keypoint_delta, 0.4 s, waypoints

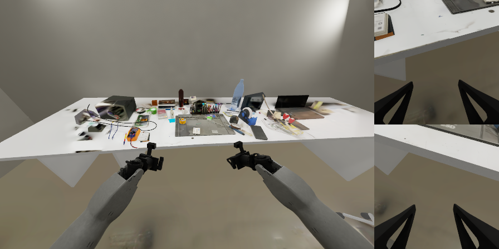R 288 570 443, -28 67 69, 91 -4 41, 70. L -184 558 422, 15 65 74, 98 2 -21, 87. Base. Camera 557, 0 58 81, 100 -1 0

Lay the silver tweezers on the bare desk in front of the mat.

R453451549486515444445518476 L531424557514509470530515494
